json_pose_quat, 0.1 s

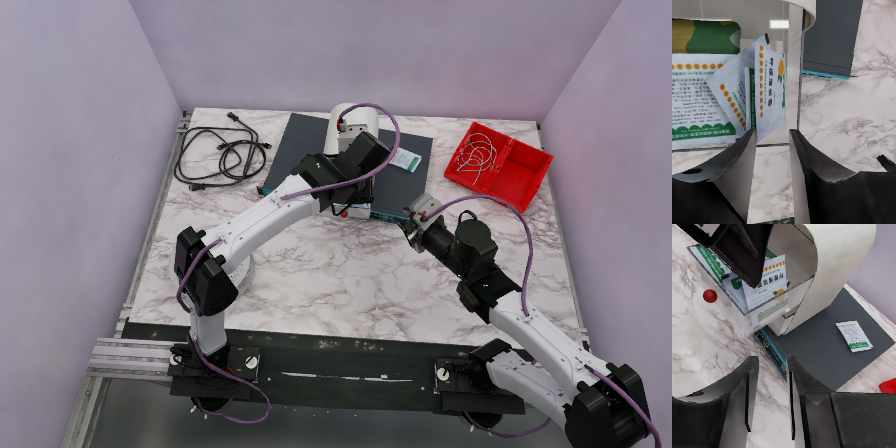R 291 -103 230, 72 67 -15, 69 -68 25, 25. L 345 -8 234, 64 -17 -75, -5 -98 18, 26. Camera -143 15 1004, 46 3 -89, 6 -100 0
{"right": {"position": [0.291, -0.103, 0.230], "rotation": [0.159, -0.664, -0.366, -0.633], "gripper": 0.025}, "left": {"position": [0.345, -0.008, 0.234], "rotation": [0.092, 0.935, 0.009, 0.343], "gripper": 0.026}}

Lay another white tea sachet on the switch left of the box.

{"right": {"position": [0.294, -0.110, 0.238], "rotation": [0.146, -0.660, -0.350, -0.649]}, "left": {"position": [0.352, -0.007, 0.227], "rotation": [0.087, 0.937, 0.007, 0.339]}}
